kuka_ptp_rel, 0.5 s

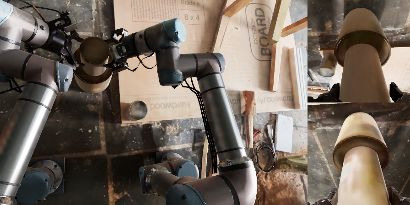R joints 96 -88 99 -106 -51 -81, 480 54 319, 0 64 -77, -100 0 0, 87. L joints 73 -92 106 -117 -128 69, 480 133 322, 1 -65 -76, 100 1 0, 88. Camera 185 97 1118, 14 -27 -95, -3 -96 27

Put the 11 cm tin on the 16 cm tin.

R: PTP_REL {A1 -6.96, A2 -5.18, A3 -5.31, A4 16.16, A5 0.19, A6 -8.86}
R: GRIP(87.6)
L: PTP_REL {A1 -0.22, A2 -7.36, A3 -2.34, A4 9.68, A5 0.03, A6 -0.12}
